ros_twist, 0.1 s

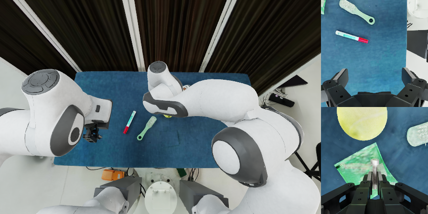R 548 62 42, -4 3 -100, -67 74 5, 8. L 321 255 302, -3 -1 -100, -100 -2 3, 85. Camera 193 13 894, 35 3 -94, 7 -100 0

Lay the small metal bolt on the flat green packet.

right_twist: {linear: {x: -0.001, y: 0.002, z: -0.015}, angular: {x: 0.00, y: 0.00, z: 0.00}}
right_gripper: {position: 0.000}
left_twist: {linear: {x: 0.000, y: 0.000, z: 0.000}, angular: {x: 0.00, y: 0.00, z: 0.00}}
left_gripper: {position: 0.085}
